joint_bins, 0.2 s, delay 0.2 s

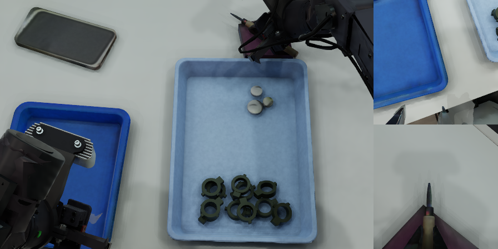R joints 12 151 135 -36 -25 -30, 614 -103 28, 44 53 -73, 75 -66 -2, 10. L joints -33 72 59 -49 -6 -10, 264 149 143, 39 -15 -91, -36 -93 1, 36. Camera 12 -18 860, 46 3 -89, 0 -100 -3

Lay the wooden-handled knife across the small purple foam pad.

128 128 128 128 128 128 0 128 128 128 128 128 128 100
